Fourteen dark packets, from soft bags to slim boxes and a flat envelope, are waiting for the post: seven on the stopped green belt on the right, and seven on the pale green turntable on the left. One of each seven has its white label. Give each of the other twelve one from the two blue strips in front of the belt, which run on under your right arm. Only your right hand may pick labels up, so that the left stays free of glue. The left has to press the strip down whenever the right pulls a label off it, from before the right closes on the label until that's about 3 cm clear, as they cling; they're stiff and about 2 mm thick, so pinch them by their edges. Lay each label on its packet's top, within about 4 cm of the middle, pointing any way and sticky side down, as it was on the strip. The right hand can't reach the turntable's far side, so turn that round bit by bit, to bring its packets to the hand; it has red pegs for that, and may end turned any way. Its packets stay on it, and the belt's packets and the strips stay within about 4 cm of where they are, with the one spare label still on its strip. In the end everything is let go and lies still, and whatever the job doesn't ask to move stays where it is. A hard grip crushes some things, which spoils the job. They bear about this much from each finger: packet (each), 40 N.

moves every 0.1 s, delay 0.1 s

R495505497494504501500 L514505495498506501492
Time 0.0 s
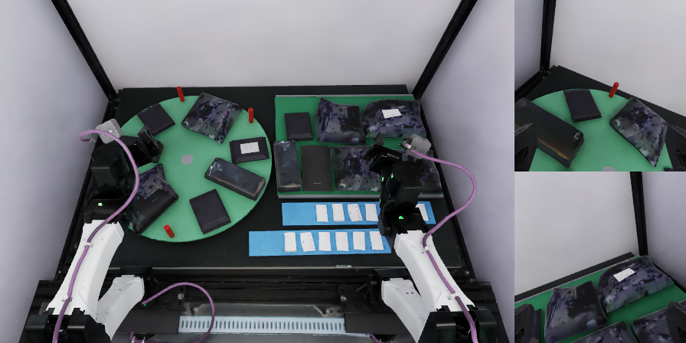C559 R587678378526512596593522472088 L418672381485524596593470522088

R490509494488508502500 L528510491495512502492
R490509493487509502500 L531512489495513502495
R492508491486513504500 L536513487494515503492
R498514488484517505500 L537516486493516504492
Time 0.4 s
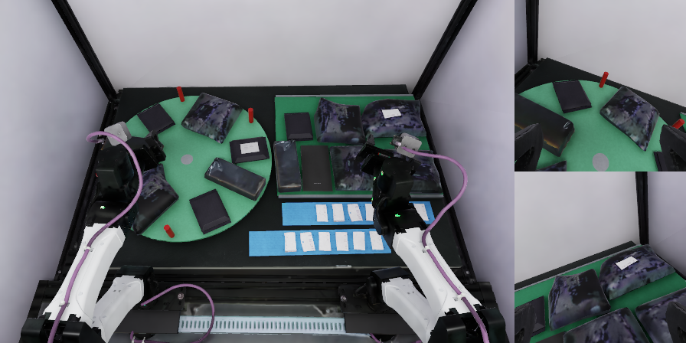C559 R582679378526519595593520470088 L423673379492526596594470516081

R499516488484517504500 L534515488493515505495
R497516487483517505495 L536516486493516505492
R500516485483519505495 L537517486493517506492
R500514485485517505500 L534515486494516505494
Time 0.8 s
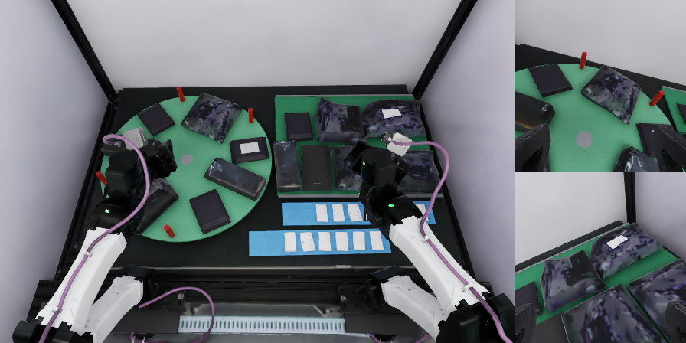C559 R578682376533534588589518459087 L434677376505532595596473504071

R499515484485518505500 L536516486494516506491
R499517481484519506500 L537517485494516506492
R500514483486517505500 L534515486495515506495
R499513482486517506495 L534516486494515507492
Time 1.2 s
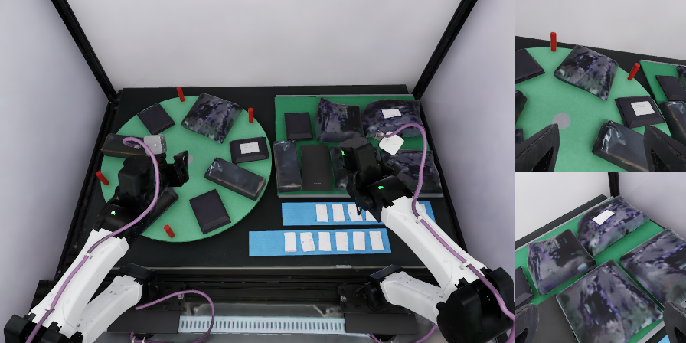C559 R573686374541551576582516445084 L447681371522538590596477486058

R500514480486518506495 L534518487494516508492
R499511482487517505500 L532516488495514507495
R497512481487517506500 L536514487496516507491
R496513479486517507500 L537513487496516507492
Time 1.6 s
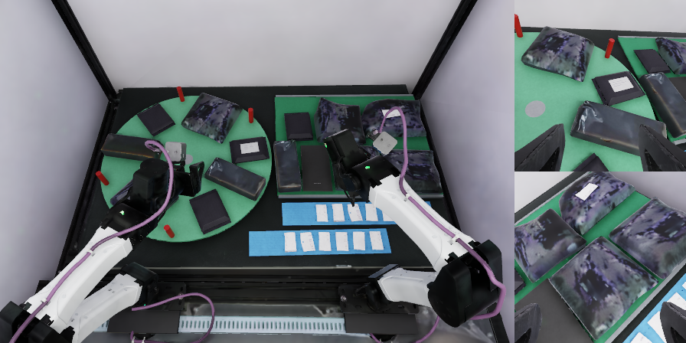C559 R570689372545563563573514433080 L458687367533545583594481473049

R496511481487515507500 L533510489497515507495
R493513481487515509500 L535508488497515507492
R492514479486515510500 L537505488498516506492
R492512480487513509500 L536501490499515505494
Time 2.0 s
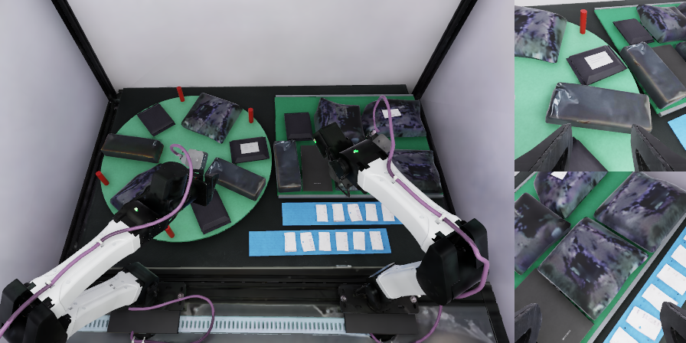C559 R568692370547572551564512424080 L467693363540553575591485462040

R491512481487514510495 L538499490500515505491
R490513480487514511495 L539498491501516505491
R491512481487513510500 L538496492501515504495
R490512480487514511500 L540497492501516504492
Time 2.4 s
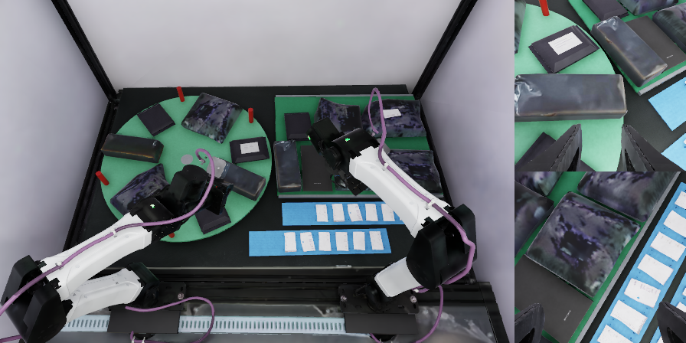C559 R563695367543583537552511415076 L479699358548561563584489446026

R490512480487514511500 L542496492502516504492
R491510481488514510500 L540495492502516503494
R490511481488514511495 L543497491502516504491
R490511481489515512495 L544497492503516503491
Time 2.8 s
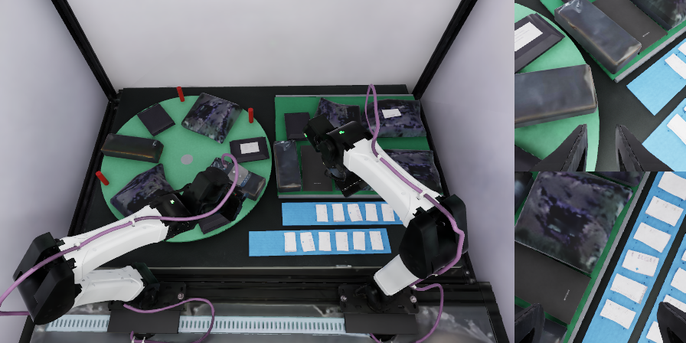C559 R559699364535590525541509409075 L490704354552567553575493435017

R492510482489514511500 L544496493503516503495
R492511483490515512500 L544501495503515502500
R492512484490515512500 L544504498503514502500
R492513483490515512500 L546506499504514501500
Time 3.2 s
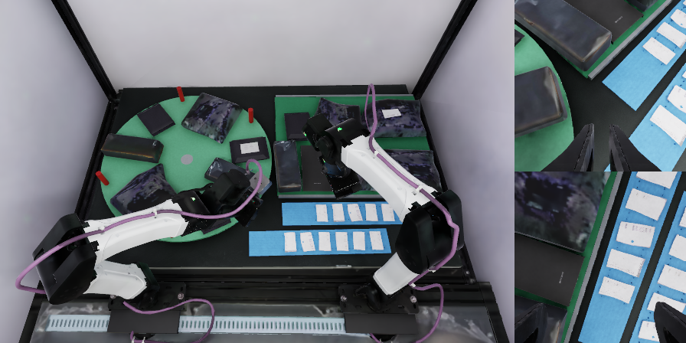C559 R554702362525596515530507405072 L500709350554572544566497425010

R490517483490515512500 L545511502504512500490
R489521484490515513500 L543512505504510498490
R490524484491515512500 L540512508504509497500
R493520487492512509500 L534503509505507496500
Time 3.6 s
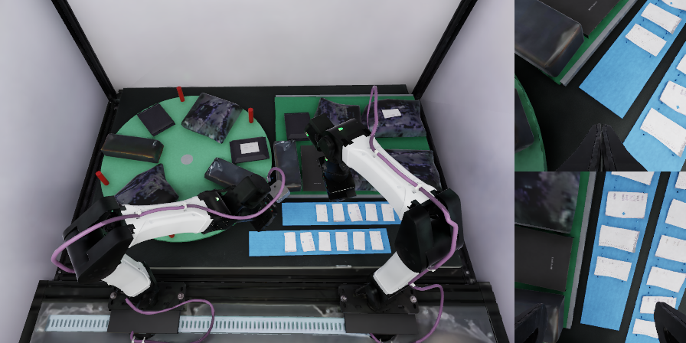C559 R550705358514599507519505402072 L510718349553576537558499418000

R494521490494511507495 L530499510505505494500
R495521492495509505495 L527495511505504493500
R496524491495508504500 L526497511505503493500
R497522492495507503500 L524498510504503494500
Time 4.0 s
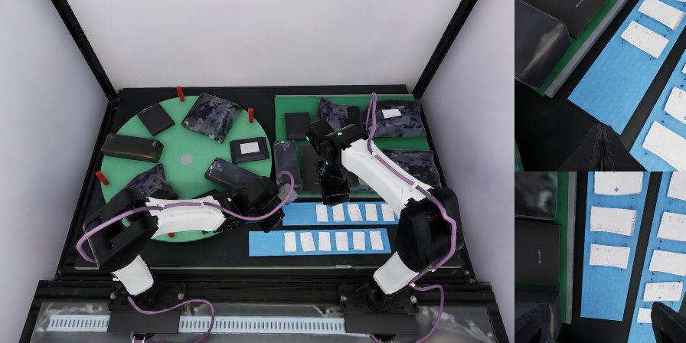C559 R547711357506600504511503401067 L515724351554576536555500417000

R498519493496506503500 L522496509504502495500
R498517494496506502500 L521493509504502495500
R500515493496505501500 L521491508504502495500
R500514493496505501500 L519492508504502495500
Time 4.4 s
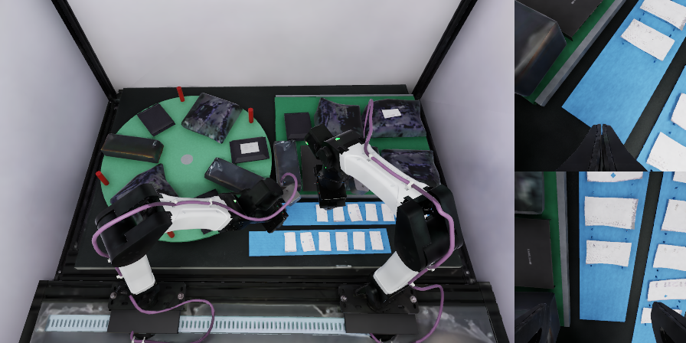C559 R546715357502600503507503400067 L517728352555576535555500416000

R501514492496504501500 L518493508504502495500
R501514491495504501500 L517494508504502495500
R502512492495504500500 L516491507504502495500
R503509492495503499500 L515489506504502496500
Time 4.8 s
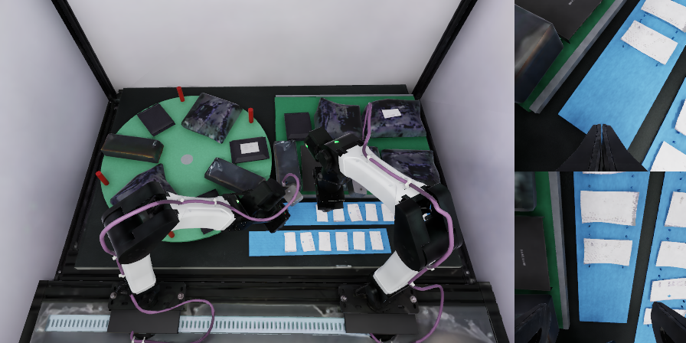C559 R545718356500600502505502400067 L519730353555575536555500416000

R504507492496503499500 L514487505503502496500
R505506491496503498500 L513487505503502496500
R505505491495503498500 L513487505503502496500
R505505491495503498500 L512488504503502496500
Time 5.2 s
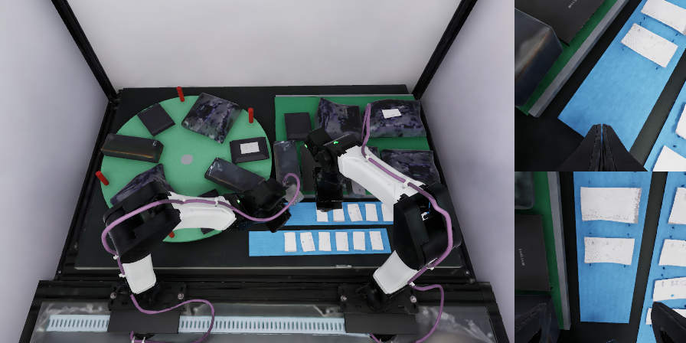C559 R544719357499600502505502400067 L519730353556575536555500416000

R504504492496502498500 L511489504503502497500
R504504492496501498500 L508493502502502498500
R504502493497501499500 L504498501
R503501495
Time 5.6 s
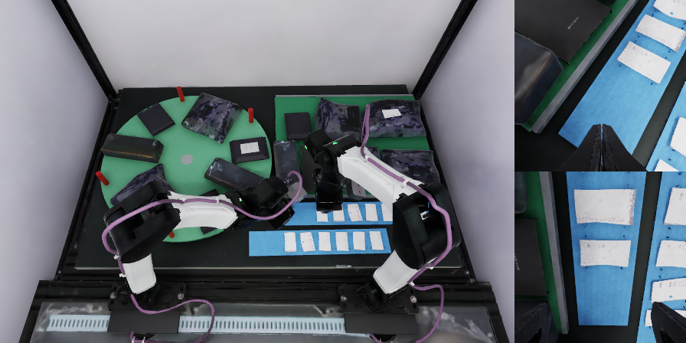C559 R545720356500600501503501400067 L523727354558572537553501415000

R502500497 L499502499
hold
hold
hold
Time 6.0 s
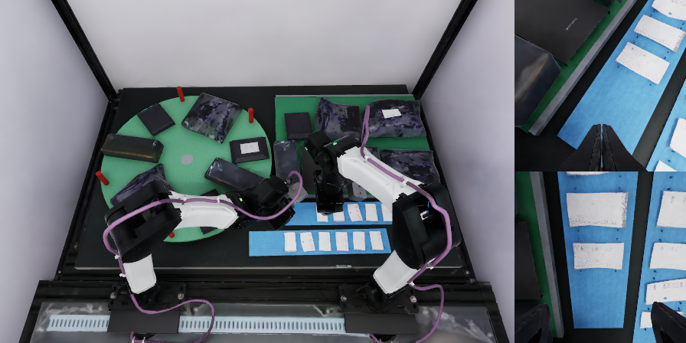C559 R545720355500600499503499400067 L523727354559572537553501415000

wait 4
R500508501 L502507502
R501517501 L505515504
R501525502 L508522506
R499529505 L509526508
R497520508503500501500 L509515507
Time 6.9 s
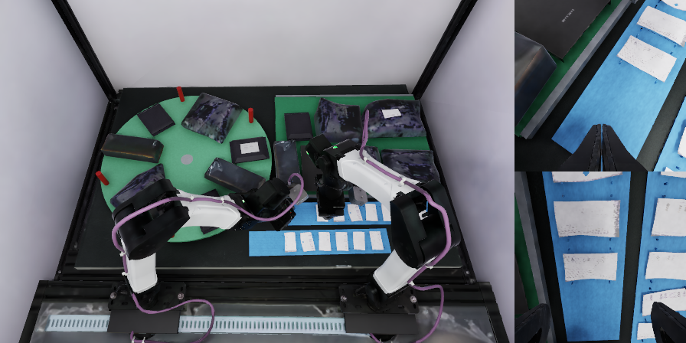C559 R547725353502600496502496400067 L523732355557573536553501415000

R496518510504500501500 L508509507501499497500
R496516510504500502500 L507504506502499496500
R497517508503500501500 L505507505502499497500
R498514507 L502508503
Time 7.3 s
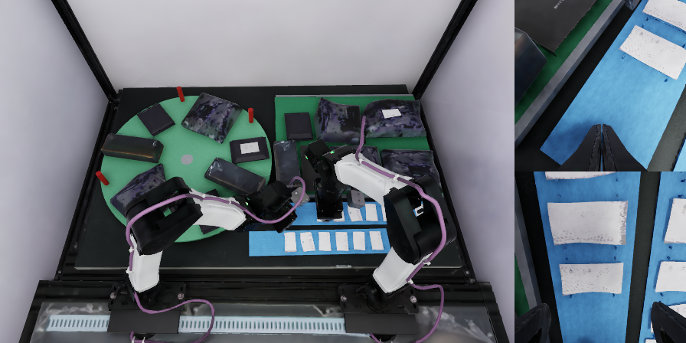C559 R547730353501600496501496400067 L525737356558573536553501415000

R498512507503500501500 L498509501
R498510508503500501500 L496509500
R499511506503500501500 L494511499
R498512506 L492515497
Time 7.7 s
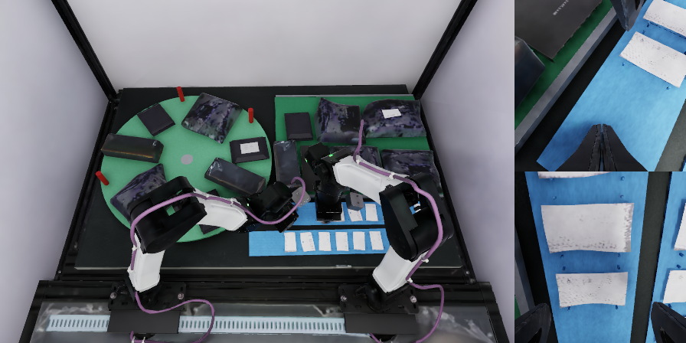C559 R547733353501600497501497400067 L526737356559571537553501415000

R498512506 L490517496
R498511506 L490516496
R498508506 L491513497
R498504506 L492512497
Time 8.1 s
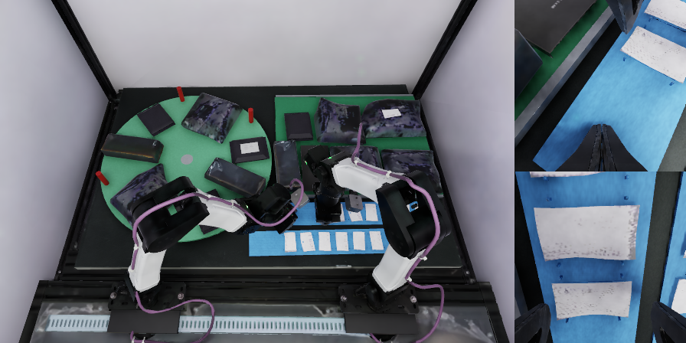C559 R547736354501600497501497400067 L526739356560571538553500415000

R498502506 L492512497498499502500
R498502505 L491512497498499503500
R499502504 L491512496498499503500
R499502502 L491512496498499503500
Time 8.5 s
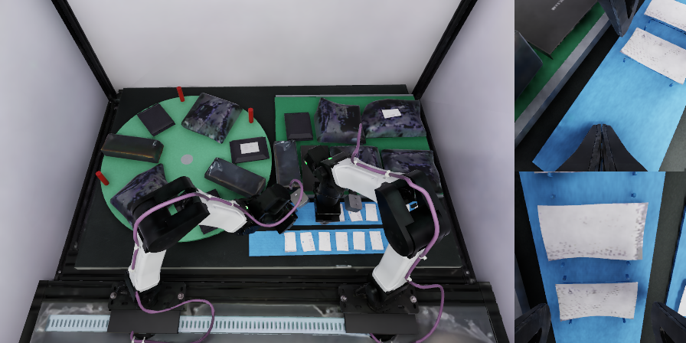C559 R546737355500600498501498400067 L526739356561570538553500415000

L491512496498499503500
L491512497497499504500
L492511497497499504500
L492511497497499504500
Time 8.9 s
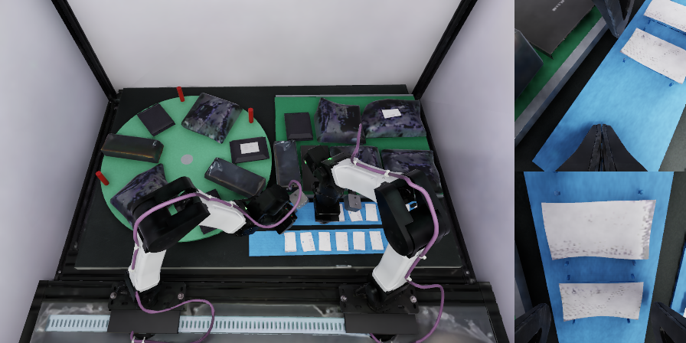C559 R546737355500600499501499400067 L526739356562569538553500415000

L493511496497500504500
L493511496497500504500
L493511496497500504500
L493511495497500504500
L494510496498500504500
L494509496498500504500
L494509496498500503500
L494509497498500503500
L494509497498500503500
L494509496498500503500
L494509496498500503500
L494509496498500503500
L494509496498500504500
L494509496498500504500
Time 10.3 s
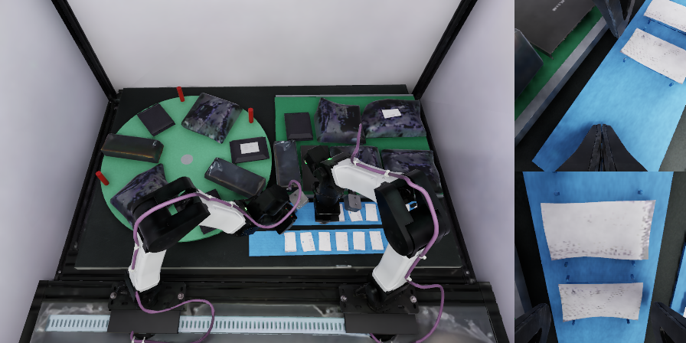C559 R546737355500600499501499400067 L526739356562569539553500415000

L494509496498500504500
R500501500 L494509496498500504500
R499502499 L494509497498500504500
R499503499 L494509497498500504500
R499504500 L494509497498500504500
R500504501 L494509496498500504500
R499504503 L494509496498500504500
R499504503 L494509496498500504500
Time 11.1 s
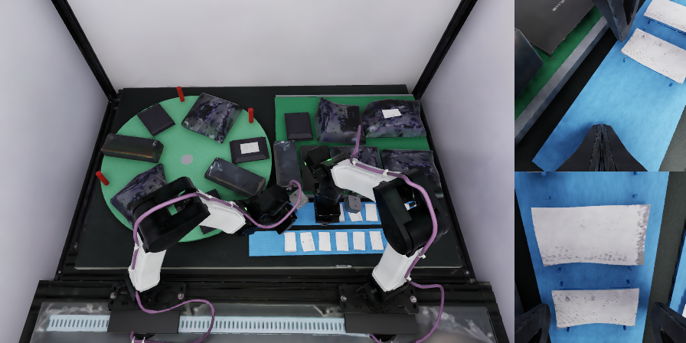C559 R547739354501600497501497400067 L526739356562569539553500415000

R499503504 L494509497498500504500
R499503504 L494509497498500504500
R498503504 L494509497498500504500
R498503504 L494509496498500504500
